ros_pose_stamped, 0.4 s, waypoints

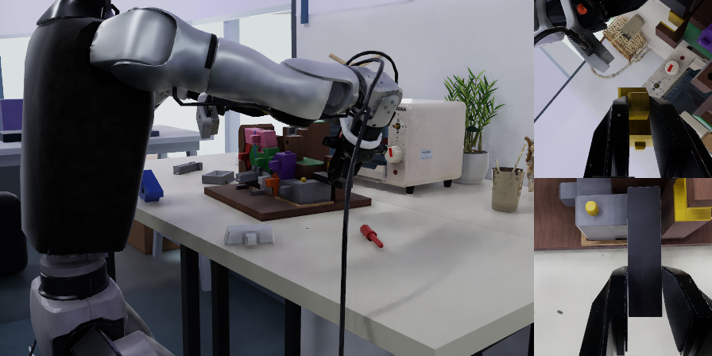R 370 -63 67, 6 58 -81, 99 -10 0, 22. L 295 46 179, 77 -57 -29, 27 70 -66, 14. Camera -232 -733 236, 55 81 -19, 83 -56 0
right_pose: {position: {x: 0.3702, y: -0.0634, z: 0.0671}, orientation: {x: -0.706, y: -0.637, z: -0.231, w: 0.205}}
right_gripper: {position: 0.0218}
left_pose: {position: {x: 0.2947, y: 0.0456, z: 0.1791}, orientation: {x: -0.048, y: 0.801, z: -0.384, w: 0.456}}
left_gripper: {position: 0.0138}

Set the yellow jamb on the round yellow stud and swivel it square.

right_pose: {position: {x: 0.3702, y: -0.0633, z: 0.0671}, orientation: {x: -0.706, y: -0.638, z: -0.231, w: 0.205}}
right_gripper: {position: 0.0095}
left_pose: {position: {x: 0.3041, y: 0.0196, z: 0.1359}, orientation: {x: 0.083, y: 0.905, z: -0.263, w: 0.324}}
left_gripper: {position: 0.0006}
